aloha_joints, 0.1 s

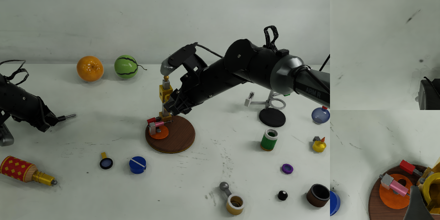R joints 22 130 -108 33 41 -51, 506 -2 108, 38 54 -75, 82 -57 0, 30. L joints 11 131 -100 -33 47 -98, 532 308 28, 39 -32 -86, 77 63 12, 12. Camera 18 28 527, 74 -2 -67, -1 -100 1
[0.186, 2.283, -1.752, -0.572, 0.814, -1.711, 0.12, 0.389, 2.276, -1.880, 0.570, 0.710, -0.897, 0.30]

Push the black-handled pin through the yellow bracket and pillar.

[0.112, 2.181, -1.672, -0.405, 0.584, -1.800, 0.00, 0.389, 2.276, -1.880, 0.570, 0.710, -0.897, 0.00]
